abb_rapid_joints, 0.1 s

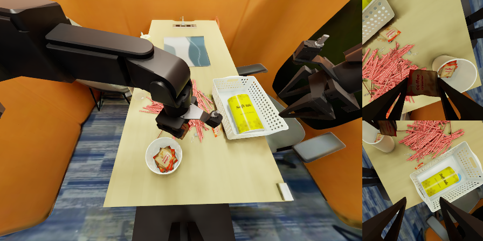R joints -103 78 102 -129 -92 15 67, 399 -245 220, 16 34 -93, 91 -42 0, 69. L joints 85 -24 -99 118 78 -22 -73, 381 15 132, -7 -14 -99, -89 46 0, 61. Torso joints 120. Base. Camera 221 24 444, 51 -2 -86, -2 -100 1
T_ROB_R: MoveAbsJ [-103.3,78.3,102.3,-129.2,-92.4,14.6,66.9], vmax, fine, tool0;
T_ROB_R: g_MoveTo 68.5;
T_ROB_L: MoveAbsJ [85.3,-23.8,-98.6,118.1,78.1,-22.3,-73.0], vmax, fine, tool0;
T_ROB_L: g_MoveTo 60.5;
Set_torso [119.9];
Set_base [0.0,0.0,0.0];

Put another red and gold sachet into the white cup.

T_ROB_R: g_MoveTo 68.0;
T_ROB_L: MoveAbsJ [86.9,-24.6,-101.7,124.6,78.1,-16.4,-74.0], vmax, fine, tool0;
T_ROB_L: g_MoveTo 57.4;
